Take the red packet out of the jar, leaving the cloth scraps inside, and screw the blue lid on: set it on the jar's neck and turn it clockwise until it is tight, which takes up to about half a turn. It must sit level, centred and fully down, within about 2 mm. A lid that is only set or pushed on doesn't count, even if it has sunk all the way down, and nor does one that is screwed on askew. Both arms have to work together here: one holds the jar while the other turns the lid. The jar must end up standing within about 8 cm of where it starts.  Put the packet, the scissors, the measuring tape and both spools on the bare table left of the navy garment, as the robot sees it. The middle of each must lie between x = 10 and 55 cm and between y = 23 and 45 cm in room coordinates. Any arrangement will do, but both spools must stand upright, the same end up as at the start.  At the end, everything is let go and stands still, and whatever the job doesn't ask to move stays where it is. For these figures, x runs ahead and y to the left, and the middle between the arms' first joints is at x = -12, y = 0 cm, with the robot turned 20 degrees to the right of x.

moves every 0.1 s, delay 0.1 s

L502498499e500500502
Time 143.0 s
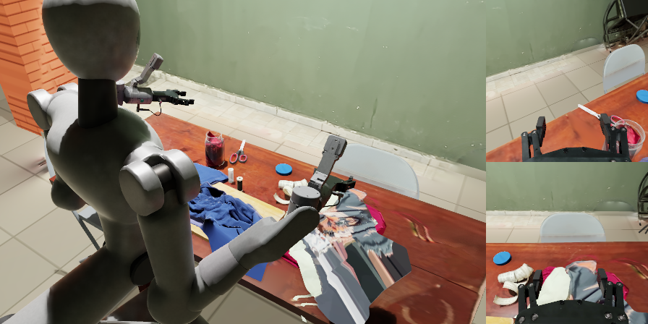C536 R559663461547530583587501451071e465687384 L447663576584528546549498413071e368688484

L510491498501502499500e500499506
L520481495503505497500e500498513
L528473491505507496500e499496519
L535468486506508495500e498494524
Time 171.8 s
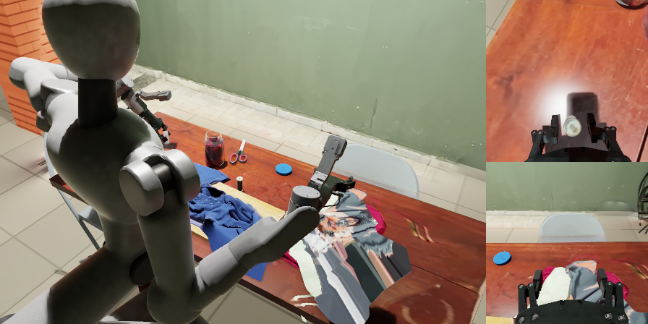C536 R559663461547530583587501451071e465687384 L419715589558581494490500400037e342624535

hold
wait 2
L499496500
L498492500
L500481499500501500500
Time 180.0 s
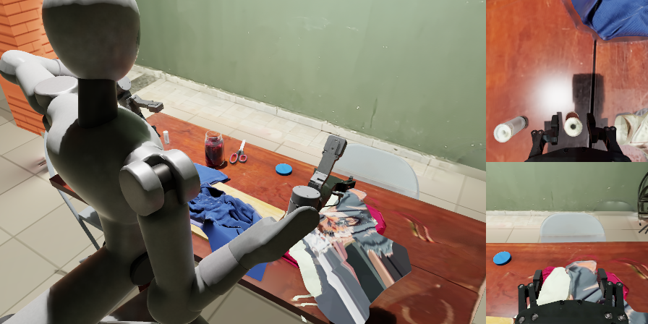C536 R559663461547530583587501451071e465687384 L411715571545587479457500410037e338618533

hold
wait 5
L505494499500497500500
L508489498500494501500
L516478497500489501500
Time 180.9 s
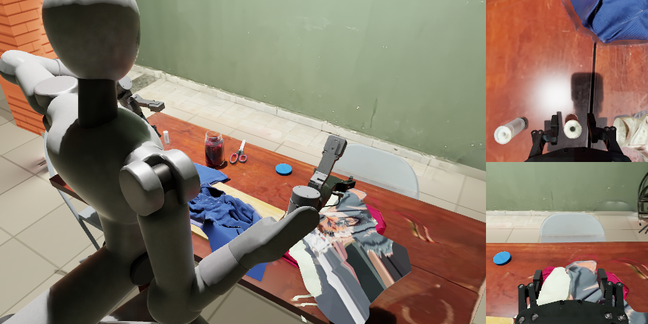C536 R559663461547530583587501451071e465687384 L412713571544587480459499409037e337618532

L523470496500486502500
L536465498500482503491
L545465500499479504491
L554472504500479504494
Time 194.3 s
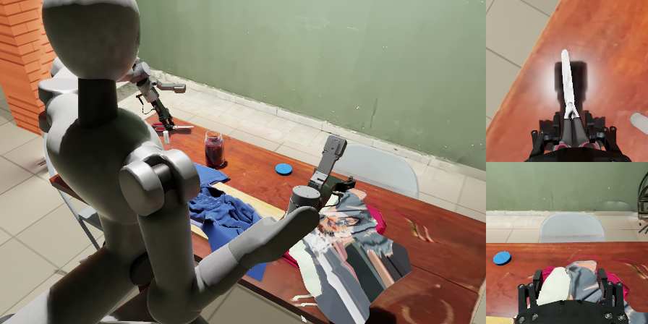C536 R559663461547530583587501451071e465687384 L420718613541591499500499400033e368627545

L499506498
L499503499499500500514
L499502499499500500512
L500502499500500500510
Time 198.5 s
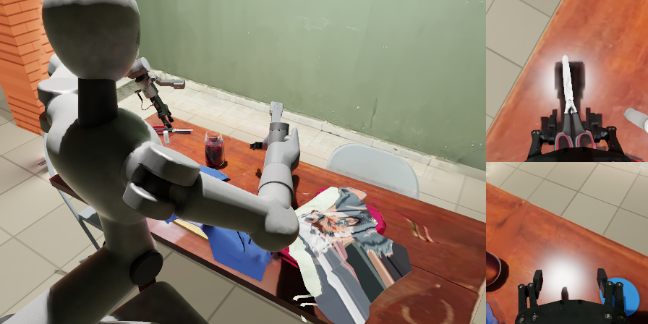C536 R517702548492567574599512500071e513657419 L420713612540592499500499400043e366625545

R538522487490506492500e510482505
R532515488493505494500e508485504
R525510490495504495500e506489501
R517506494497502497500e503493501
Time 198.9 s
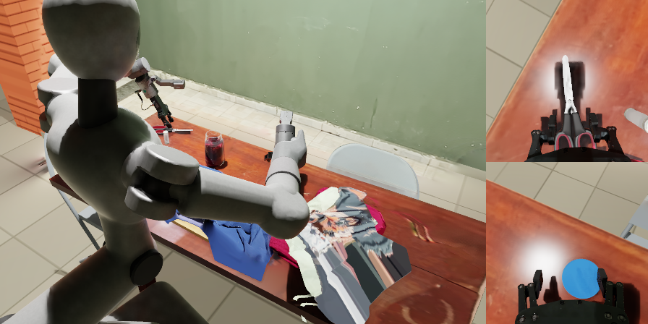C536 R530711543504576565600502492071e516650420 L420713612540592499500499400043e366625545

R507501498e501497501
R503500499
hold
hold
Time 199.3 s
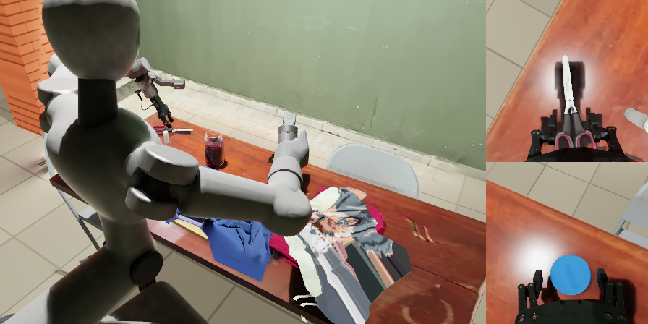C536 R533712542506577564600500491071e517649421 L420713612540592499500499400043e365624544

hold
R501502502 L503496496500500498500
R501504503 L507492492500500496500
R500507505 L514484485501498491500
R500510505 L520480477501497488500
R499510503 L524478465501496484527
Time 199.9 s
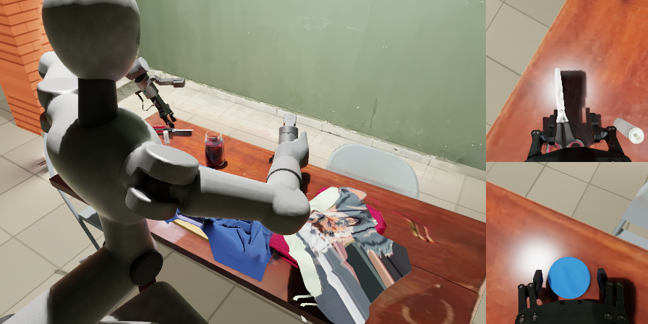C536 R534714543506577564600500491071e516649422 L424709607548588500501499400043e358623542

R499509501 L528479457502496481527
R499511500 L524487448502496481519
R499513500 L523494443501496481505
R499511499 L522501441501497481500
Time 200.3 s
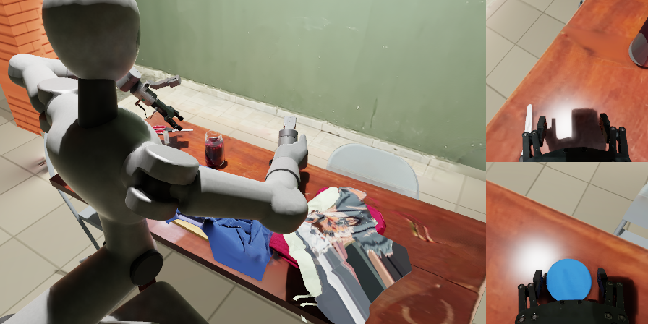C536 R534717544506576564600500491071e515650424 L436701590570571506507502400069e341621534

R498508499 L521505440501497482500
R498505500 L520508440500496483500
R498504500 L521508442500496482500
R499502500500500500475 L521509451499497485500
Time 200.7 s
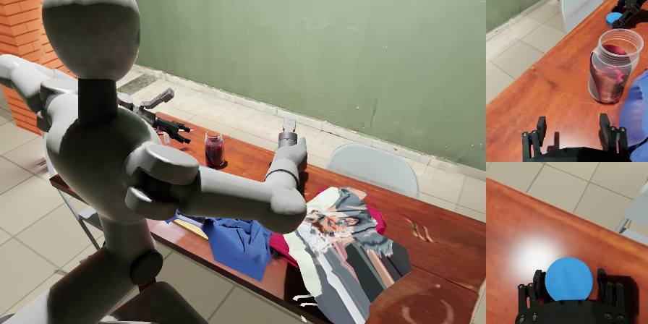C536 R534719544506576564600500491071e515651424 L446701567587548513513503401069e334621530

R499502499500500500475 L522511458499498489500
R499502499500500500484 L521508474500499493500
R499502499500500500486 L518508484499500496500
R499502499499500500486 L513505495
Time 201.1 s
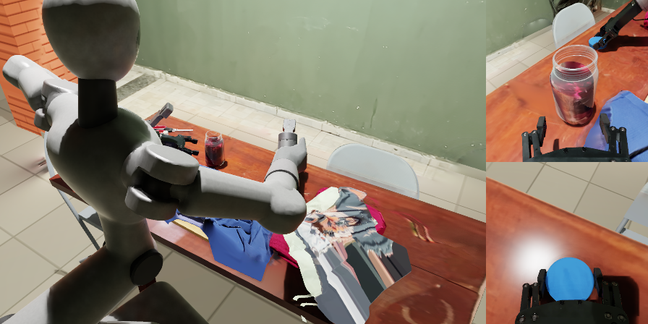C536 R534719544506576564600500491061e515651424 L455703554592535516516500401069e338625532

R499502499499500500486 L508505499
L504502502
L501501502
L500500502
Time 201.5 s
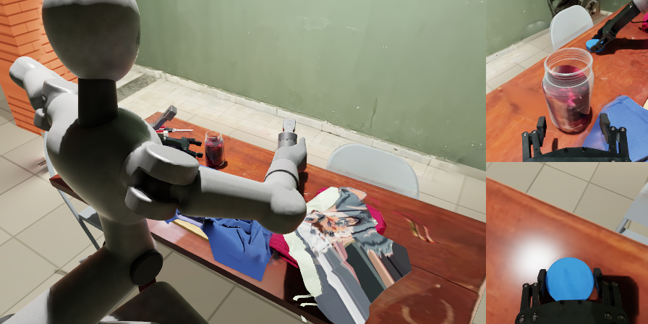C536 R534719544506576564600500491061e515651424 L458705552593534515516500401069e341627534

hold
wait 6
R499498499 L502501500
R499494499 L504501501
R494484500500496500490 L509500501
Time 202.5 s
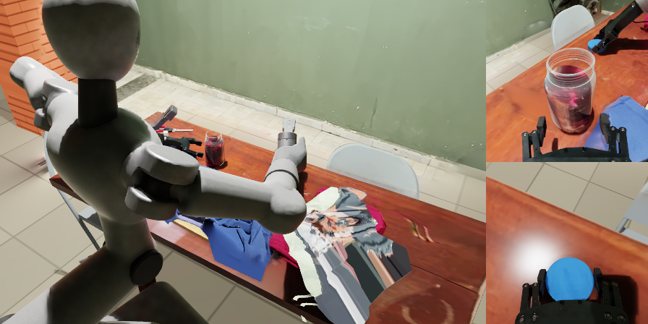C536 R533719543506577564600500491061e515650424 L458705553593534516517500401069e342627534

R491475502501492500490 L513500502
R484467504501487499490 L515499502
R477465504501483499490 L515499503
R469464506501478499490 L513499503
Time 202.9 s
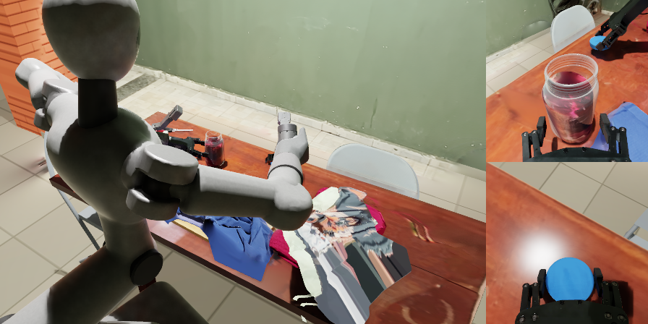C536 R527711543496577563600501505061e518646423 L463705554593534516517500401069e345629536

R465467506501476499490 L511498502
R462468506501476499490 L509499502
R460470506501476499490 L508499501
R460471507501476499490 L506499501
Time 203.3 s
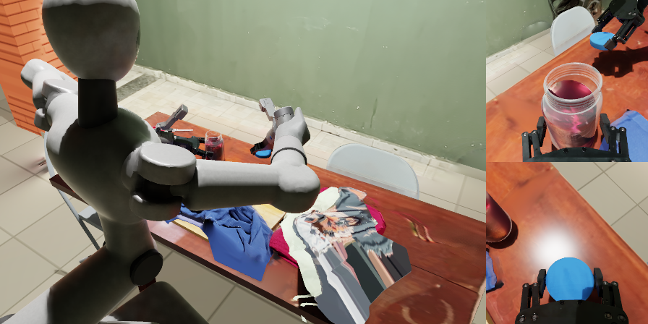C536 R511699544474577558592501539061e520636427 L467705555593534516517500401069e347630537

R460472507501476499490 L504499501
R460473507501476499490 L502499501
R460474507501476499490
R465478507501479499490 L501499500500500500484
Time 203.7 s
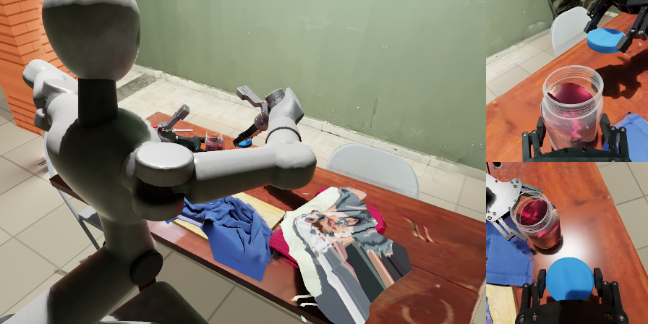C536 R493689546455577546572501569061e517629436 L468705555593534516517500401070e348630538

R469482507501483499490 L501499500500500500484
R479488505501488499490 L501499500500500500486
R486492504501492499490 L501499500500500500486
R495496503501497499490 L500499499500500500486
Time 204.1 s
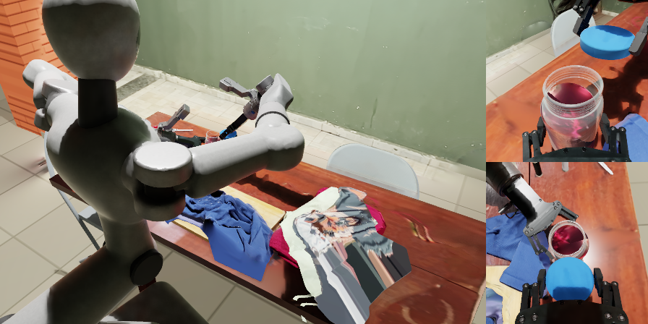C536 R481684548446576535555501583061e511624444 L468705555593534516517500401069e348630538

R499497502
R501497501
R501497501
R500497501
R500498501
hold
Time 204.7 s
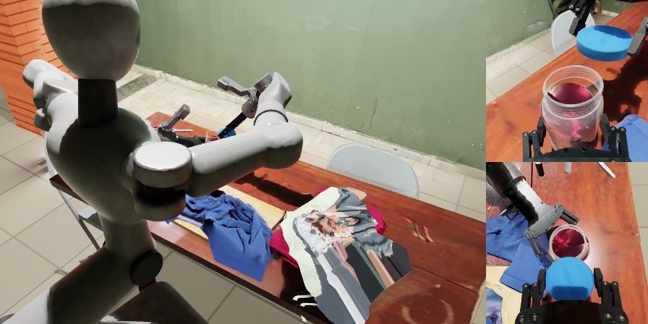C536 R481683548446577535554500584061e510624445 L468705555593534516517500401069e348630538

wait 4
R497500502
R495500503
R488501507
R485502510
R480503512
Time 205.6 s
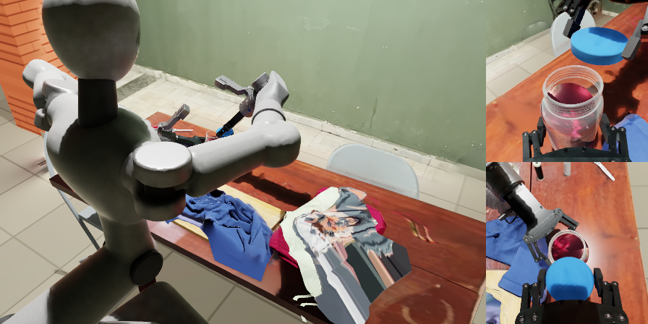C536 R478683550446577535554499584061e509624447 L468705555593534516517500401069e348630538

R480504512
R482505510
R486505508
R491505505e491498508
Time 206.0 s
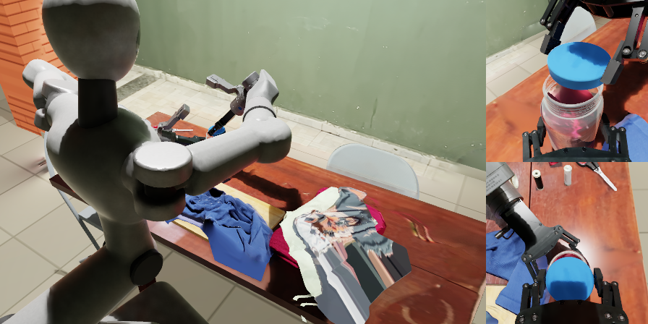C536 R471684555446577535554499584061e504624451 L468705555593534516517500401069e348630538

R494504503e494497505
R500503501
hold
hold
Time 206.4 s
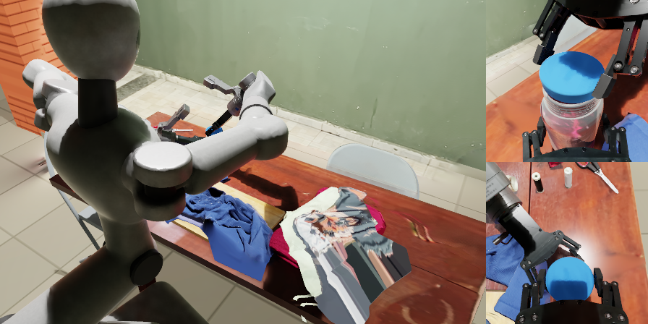C536 R469685556446577535554499584061e502624453 L468705555593534516517500401069e348630538

hold
R500503500
R499505500
R499507499
R499508499
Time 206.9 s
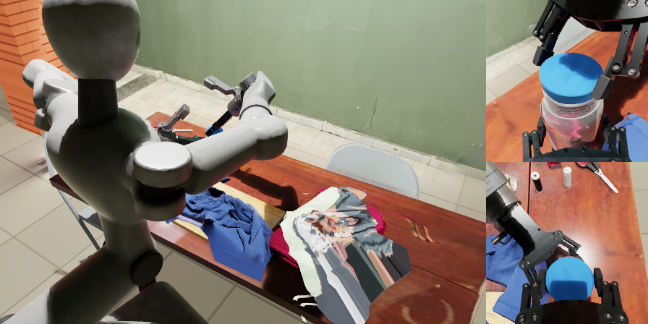C536 R469686556446577535554499584061e502624453 L468705555593534516517500401069e348630538

R500508499
R500509499
R500509499
R500509500
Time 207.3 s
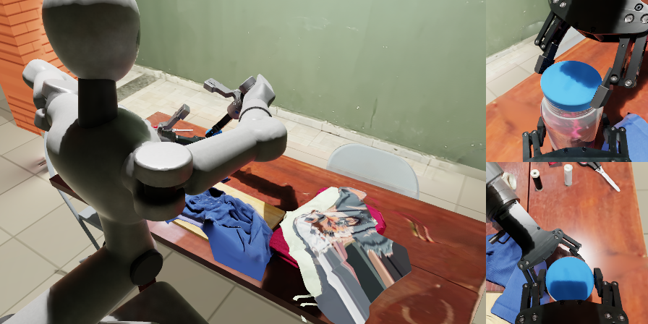C536 R469688556446576535554499584061e502625453 L468705555593534516517500401069e348630538

R500506500
R500500500
hold
hold
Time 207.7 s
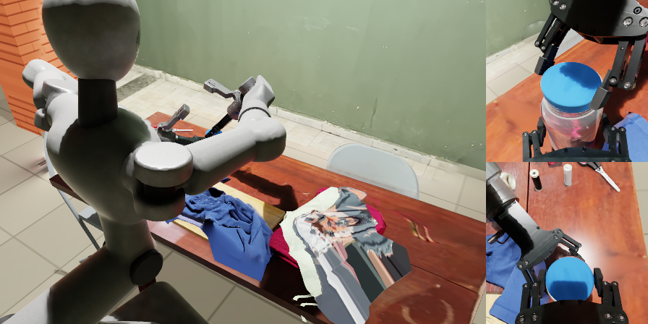C536 R468689556446576535554499584061e501626453 L468705555592535516517500401069e348630538

hold
hold
R500501500499500501490
R500501499498500501490
R500501499497500502490
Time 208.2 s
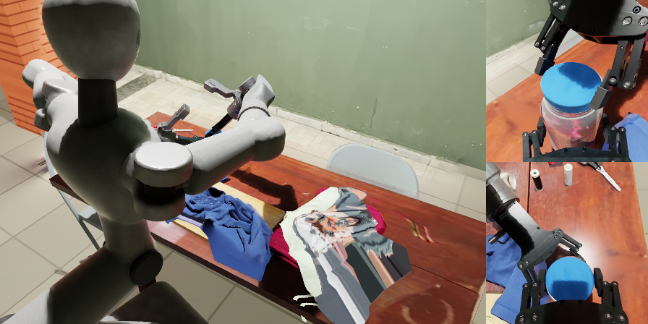C536 R468689556445576534554500584061e501626454 L468705555593534516517500401069e348630538

R501501498497500502490
hold
hold
hold
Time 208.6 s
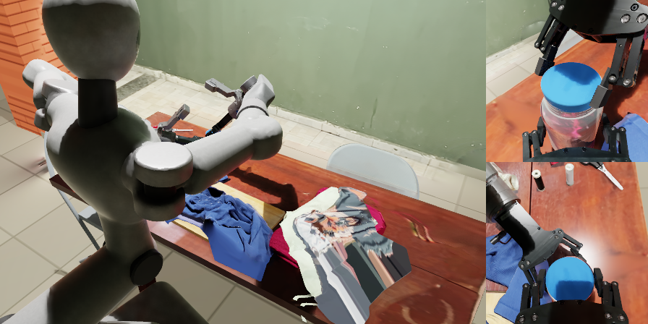C536 R468689556444576533554503584061e499626455 L468705555593535516517500401069e348630538

hold
R500502500499504500490
R500502500499508500490
R500502500500514500490
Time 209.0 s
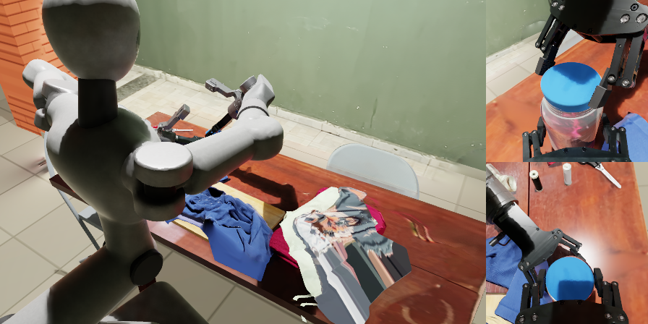C536 R469689556446577534557504582061e501626454 L468705555592535516517500401069e348630538

R500503500500519500490
R500503499500521501490
R500503498500521501490
R500503498500521500490
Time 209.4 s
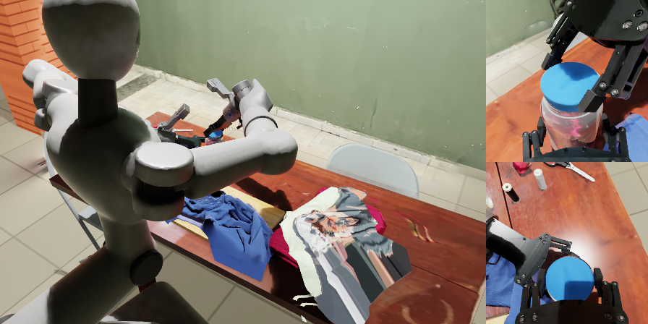C536 R469689557457576548578504563061e508630446 L468705555592534516517500402069e348630538

R500503498500521500490 L501500498
R500503498500521501490
R499503498499521501490
R499504498499521501490e488529495
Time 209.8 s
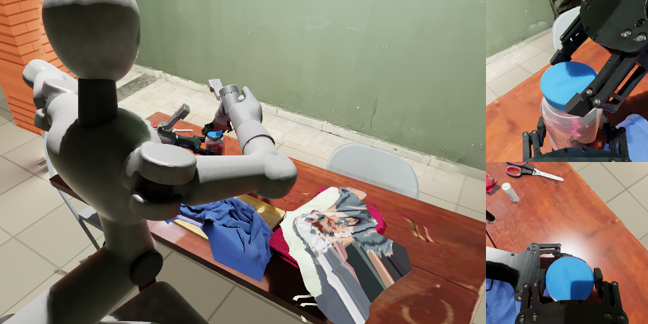C536 R470689557475576560593503536061e508642441 L468705555592534516517500402069e348630538

R499504498500521502490e485526497
R499504498500521501490
R499504498499521501490
R499504498499521501490e479518505
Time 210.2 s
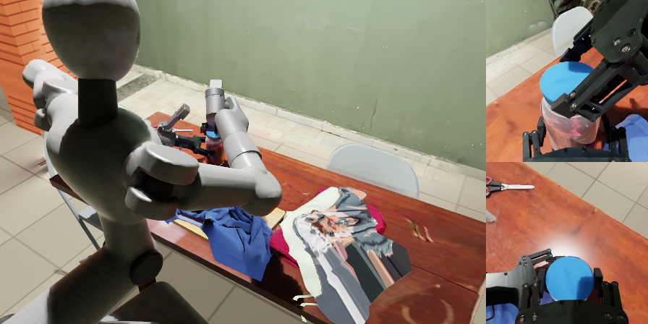C536 R470689557495576565600503505061e501653441 L468705555593534516517500401069e348630538

R499504498500521502490e484508506
R500504499500521501490
R500500500500500500490
R500500500500500500490
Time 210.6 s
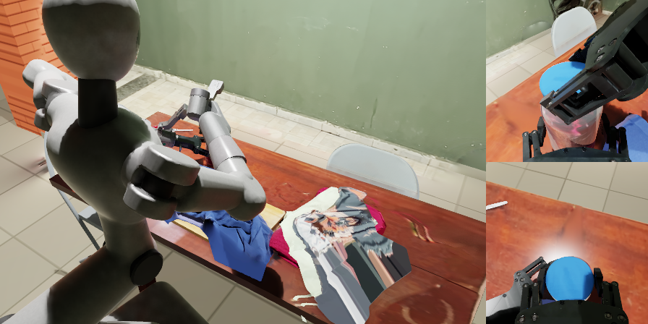C536 R470689557511575565598503479061e493658443 L468705555593534516517500401068e348630538

R503499498500505500490
R499500499500503500490
hold
hold
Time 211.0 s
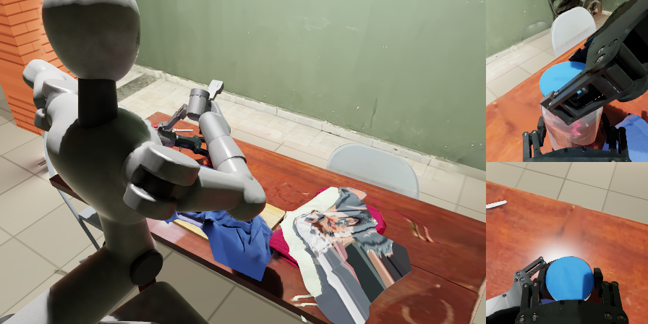C536 R471689557513575564597503478061e493658443 L468705555593534516517500401068e348630538

R500500500500500501514
R500500500500500501510
R500500500500500501508
R501499501 L499501502
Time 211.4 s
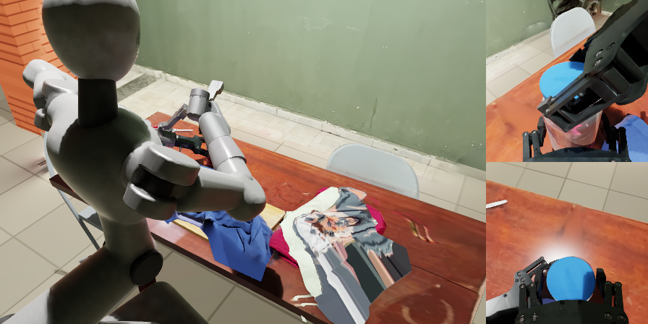C536 R471689557512576564597503478069e493659443 L469704555593534515516500401068e348630538

L499501502
L499501501
hold
R500496500
R501493500
R500485500e511486504
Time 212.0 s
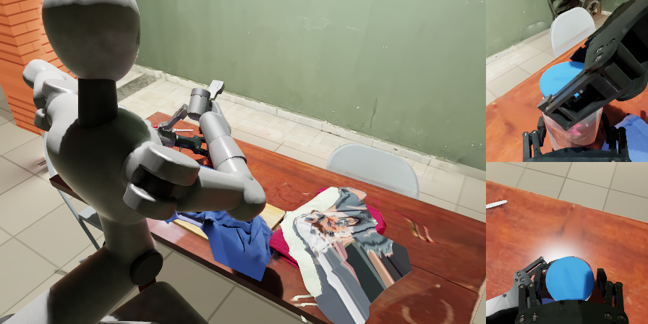C536 R471689557512576564597504477070e494658443 L469705555593534515516500401068e348630538

R498479499e514480505
R500475493
R497476486
R495478481e517488495
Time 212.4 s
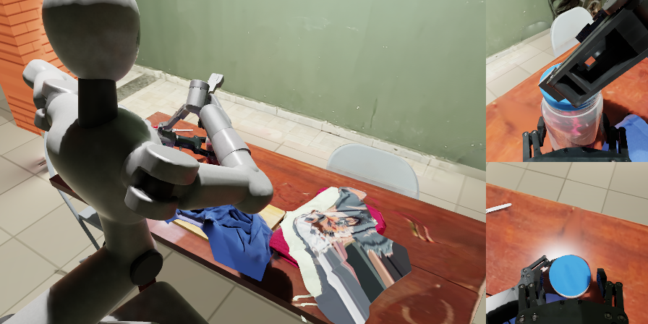C536 R470681554512576564597504477070e498653444 L468705555593534516517500401068e348630538

R494480478e521483493
R499484483
R498489489
R498495494e509489499
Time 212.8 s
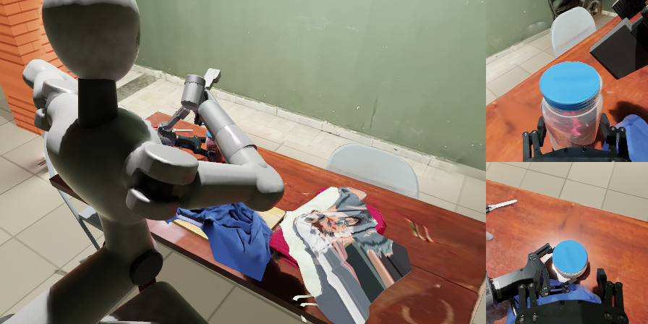C536 R469674547512576564597504477070e503649442 L468705555593534516517500401068e348630538

R499497499e507489500
R501498500
hold
hold
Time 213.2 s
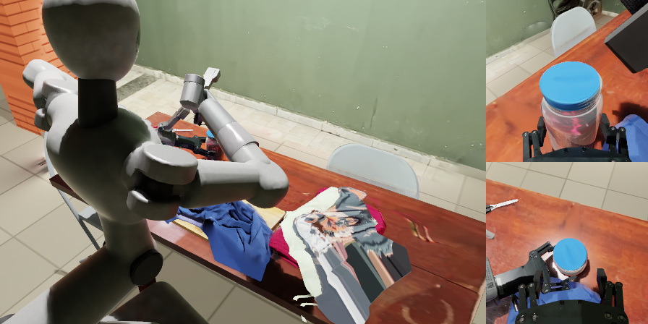C536 R468673546512576564597504477070e505647441 L468705555593534516517500401068e348630538

hold
hold
hold
L500500500500500500514
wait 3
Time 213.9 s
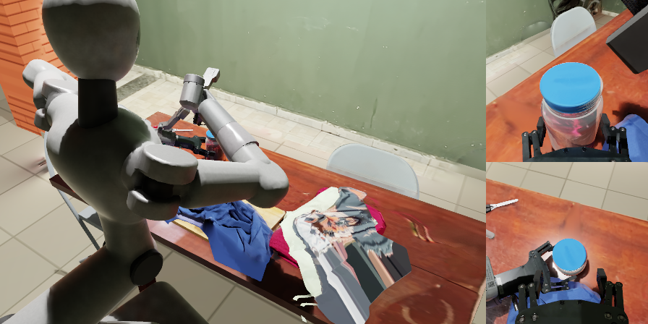C536 R468673546512576564597504478070e505647441 L468705555593534516517500401069e348630538

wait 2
L499500500
L497500500
L493500499
L491501497
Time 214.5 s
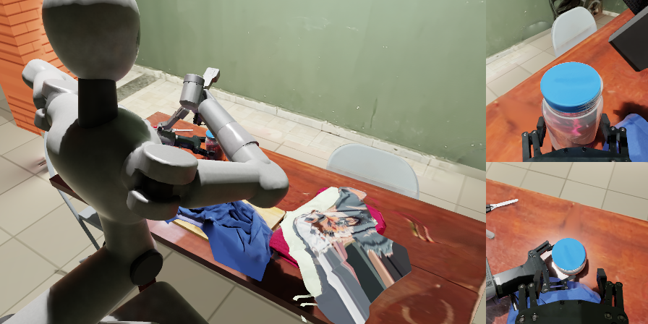C536 R468673546512576564597504478070e505647441 L468705555593534516517500401069e348630537

L486500496
L482499495
L478499496
L477499495
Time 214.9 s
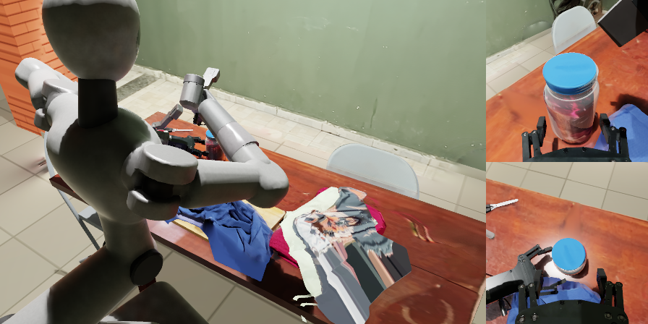C536 R468673546512576564597504478070e505647441 L461704554593534516517500401069e344628535

L482499496
L488499496
L495499497
L498500498
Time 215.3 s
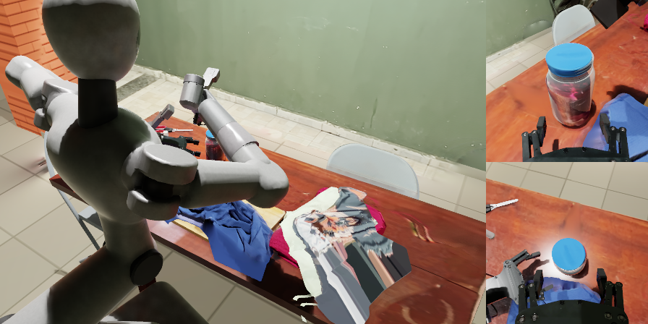C536 R468673546512576564597504478070e505647441 L455704553593534516517500401069e339626533

hold
hold
hold
hold
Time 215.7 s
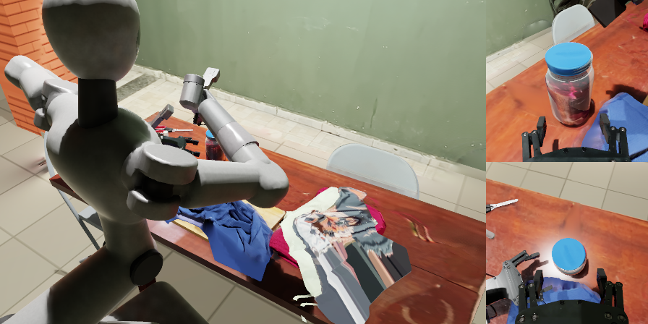C536 R468673546512576564597504478070e505647441 L455704553593534516517500401069e339626533

hold
hold
hold
hold
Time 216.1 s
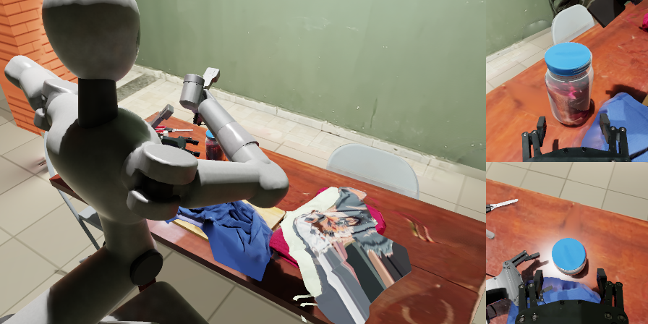C536 R468673546512576564597504478070e505647441 L455704553593534516517500401069e339626533

hold
hold
hold
hold
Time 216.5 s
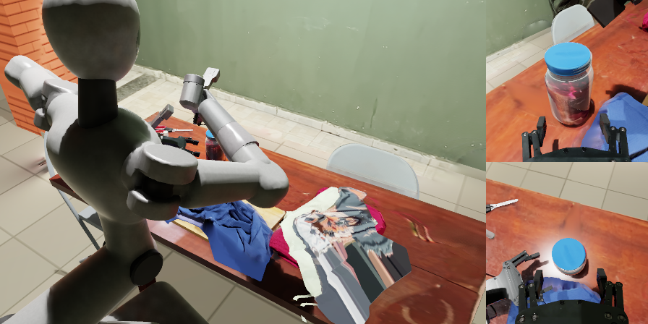C536 R468673546512576564597504478070e505647441 L455704553593534516517500401069e339626533

done
